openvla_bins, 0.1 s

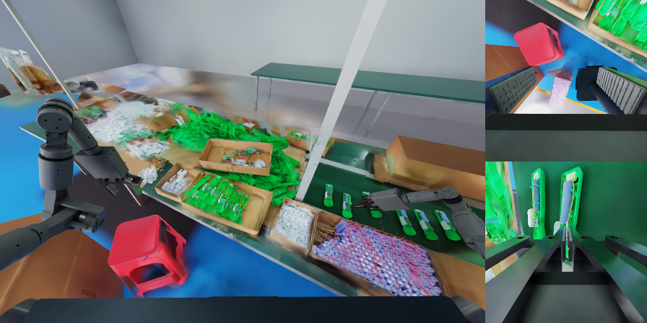R 583 224 851, -47 34 81, 74 66 15, 3. L -416 116 598, 2 74 67, 100 0 -3, 81. Base. Camera 774, -1 -75 -66

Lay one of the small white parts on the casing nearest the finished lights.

128 128 128 128 128 128 0 128 128 128 128 128 128 255 128 128 128
